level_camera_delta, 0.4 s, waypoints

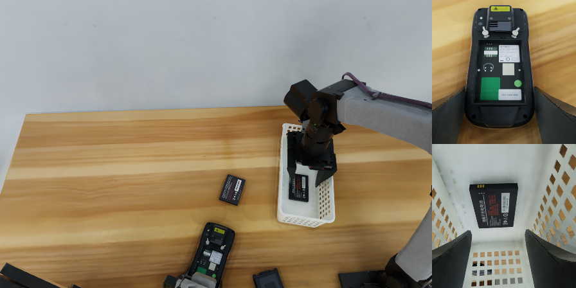R 248 675 326, 4 100 -6, 99 -5 -14, 60. L 4 706 99, 32 30 90, 94 -2 -33, 72. Camera 725, 4 85 53, 100 -4 0

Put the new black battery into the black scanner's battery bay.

R475420513506502504501 L493504502499499503459
